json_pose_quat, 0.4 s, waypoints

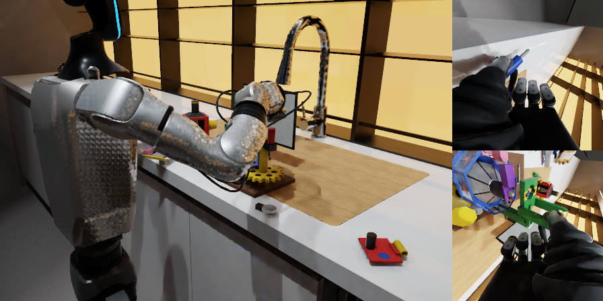R 386 -25 181, -5 94 -35, -100 -2 7, 17, tips -5 -80 140, -4 -112 142, 3 -82 91, 19 -84 92, 32 -91 85. L 279 396 30, -15 57 -80, 95 30 4, 13, tips -1 88 135, -1 117 138, 6 89 85, 19 95 84, 32 100 78. Camera -221 -670 378, 60 73 -33, 77 -64 0
{"right": {"position": [0.386, -0.025, 0.181], "rotation": [0.379, -0.573, 0.587, 0.428], "gripper": 0.017, "thumb": [-0.005, -0.080, 0.140], "index": [-0.004, -0.112, 0.142], "middle": [0.003, -0.082, 0.091], "ring": [0.019, -0.084, 0.092], "little": [0.032, -0.091, 0.085]}, "left": {"position": [0.279, 0.396, 0.030], "rotation": [0.242, -0.555, -0.771, -0.198], "gripper": 0.013, "thumb": [-0.001, 0.088, 0.135], "index": [-0.001, 0.117, 0.138], "middle": [0.006, 0.089, 0.085], "ring": [0.019, 0.095, 0.084], "little": [0.032, 0.100, 0.078]}}

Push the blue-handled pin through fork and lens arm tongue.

{"right": {"rotation": [0.378, -0.573, 0.587, 0.429], "gripper": 0.000, "thumb": [-0.005, -0.080, 0.141], "index": [-0.004, -0.112, 0.141]}, "left": {"position": [0.274, 0.411, 0.064], "rotation": [0.244, -0.664, -0.687, -0.164], "gripper": 0.000}}
